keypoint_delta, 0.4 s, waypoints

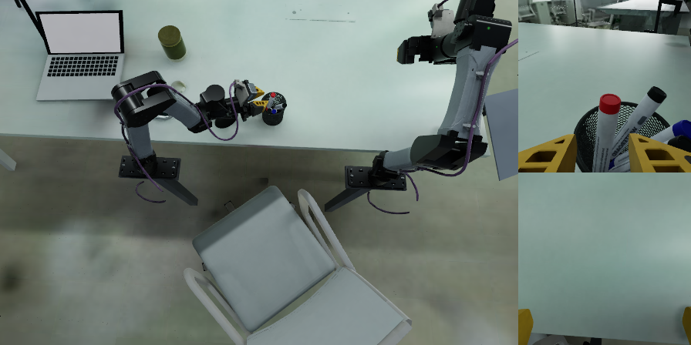R 449 714 531, -2 89 46, 100 1 3, 93. L 13 905 504, 93 14 34, 34 -1 -94, 30. Camera 1028, 0 97 26, 100 0 0

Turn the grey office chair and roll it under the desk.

R444498476480500473473500520 L463473472501494496508493489
